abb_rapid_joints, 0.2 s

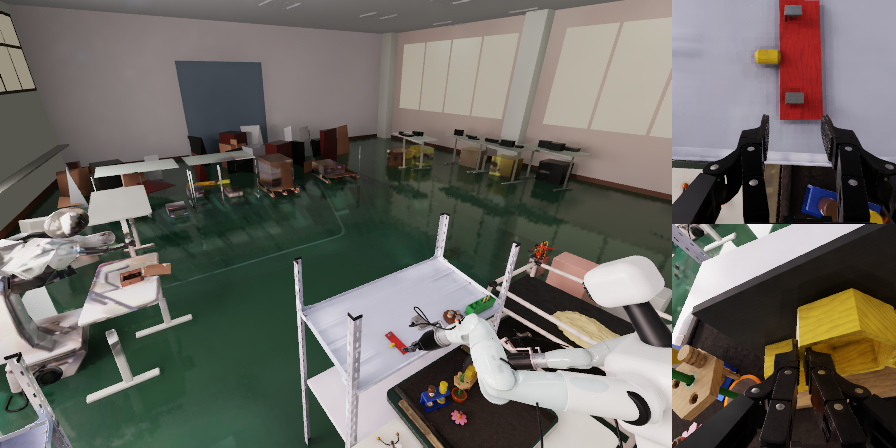R joints 54 -58 -76 69 107 -13 -108, 544 -53 143, 73 48 -49, 21 -84 -50, 4. L joints -110 46 80 -82 -57 -65 41, 643 327 347, 65 5 -76, 11 -99 3, 39. Camera -117 1122 1421, 79 -45 -42, -49 -87 0
T_ROB_R: MoveAbsJ [53.9,-58.0,-76.2,69.5,106.8,-12.6,-107.5], vmax, fine, tool0;
T_ROB_R: g_MoveTo 3.8;
T_ROB_L: MoveAbsJ [-109.6,45.5,79.8,-81.7,-57.0,-65.4,41.0], vmax, fine, tool0;
T_ROB_L: g_MoveTo 39.0;

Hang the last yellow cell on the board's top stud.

T_ROB_R: MoveAbsJ [54.3,-58.4,-75.9,68.8,106.4,-12.1,-107.1], vmax, fine, tool0;
T_ROB_R: g_MoveTo 0.0;
T_ROB_L: g_MoveTo 38.1;
